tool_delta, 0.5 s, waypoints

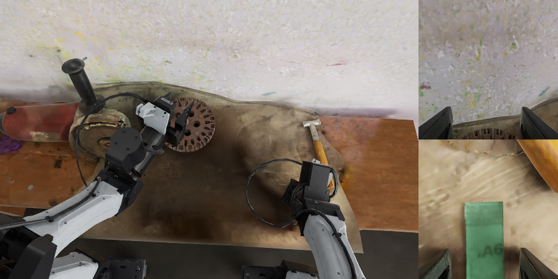R 258 799 172, 24 91 35, 88 -5 -48, 55. L -75 602 350, 49 6 87, 87 5 -49, 55. Camera 822, 0 92 39, 100 0 0

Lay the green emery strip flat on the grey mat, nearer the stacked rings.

R493501503498497499458 L500499500501500500501
